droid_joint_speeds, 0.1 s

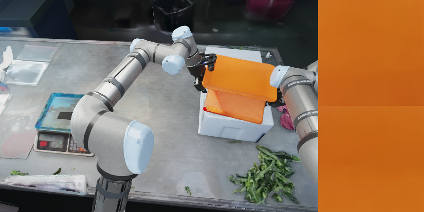R joints -107 -104 -95 -72 115 -90, 539 -486 224, 12 42 -90, 96 -29 -1, 53. L joints -112 -130 -58 -80 63 83, 616 -224 222, -14 -44 -89, -96 28 2, 52. Camera 2 -32 956, 56 4 -83, 3 -100 -3

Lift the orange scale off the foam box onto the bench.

[0.06, 0.13, -0.14, 0.04, 0.00, 0.06, 0.40, 0.04, 0.16, -0.23, 0.05, 0.00, 0.04, 0.40]
